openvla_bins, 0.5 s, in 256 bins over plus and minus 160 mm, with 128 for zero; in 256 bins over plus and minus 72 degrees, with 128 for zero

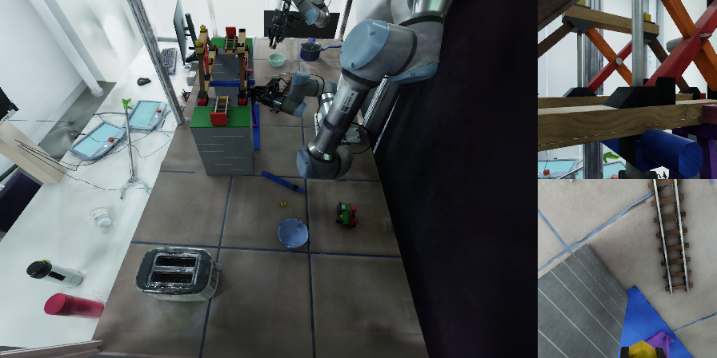R 23 -779 1345, -27 74 62, 81 52 -27, 24. L -117 -455 1177, -88 -41 26, 48 -72 50, 20. Camera 1019, 1 -57 -82

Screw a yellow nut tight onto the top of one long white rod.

73 117 102 138 121 138 1 128 128 128 128 128 128 1
